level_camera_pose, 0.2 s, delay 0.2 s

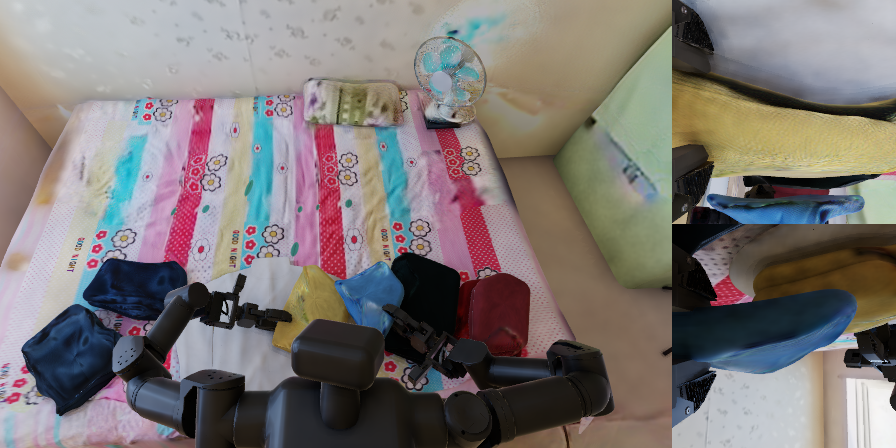R 160 1155 462, -75 16 64, -11 -99 11, 35. L -152 1238 455, 90 44 -3, 44 -90 -2, 60. Camera 1296, 0 82 57, 100 -1 0
R540789365425516564489401511035 L462809364590544497544410498060

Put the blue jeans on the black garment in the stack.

R556789365435518574489402514000 L462809364590544496544410498023
